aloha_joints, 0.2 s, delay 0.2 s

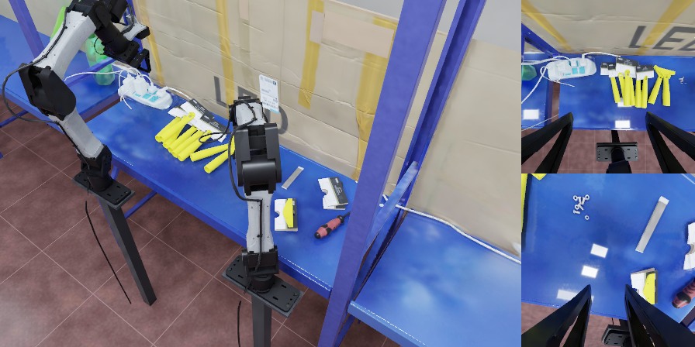R joints 41 99 77 -64 7 20, 260 -113 98, 13 -5 -99, 35 -93 10, 45. L joints 12 77 97 -84 6 11, 275 352 294, 45 -1 -89, 0 -100 1, 98. Camera -453 -613 1002, 57 39 -73, 56 -83 0
[0.211, 1.344, 1.688, -1.457, 0.103, 0.192, 1.00, 0.715, 1.721, 1.338, -1.120, 0.123, 0.344, 0.46]

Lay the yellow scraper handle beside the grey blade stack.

[0.211, 1.344, 1.688, -1.457, 0.103, 0.192, 1.00, 0.891, 2.095, 1.843, -1.159, 0.226, 0.887, 0.46]
